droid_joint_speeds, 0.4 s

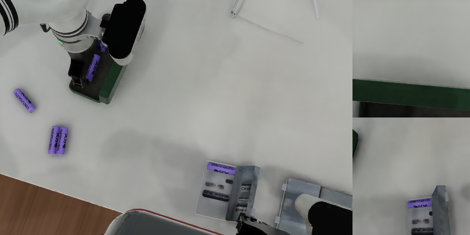R joints -17 99 -139 -122 -159 -54 222, 180 -79 59, 32 46 -83, 6 -88 -46, 9. L joints -51 -88 138 55 105 68 -118, 372 257 31, 1 0 -100, -100 3 -1, 58. Camera 96 16 1017, 22 6 -97, 28 -96 0

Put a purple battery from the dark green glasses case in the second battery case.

[0.00, 0.00, 0.00, 0.00, 0.00, 0.00, 0.00, 0.95, 0.01, -0.04, 0.01, -0.06, 0.02, -0.04, 0.03, 0.00]
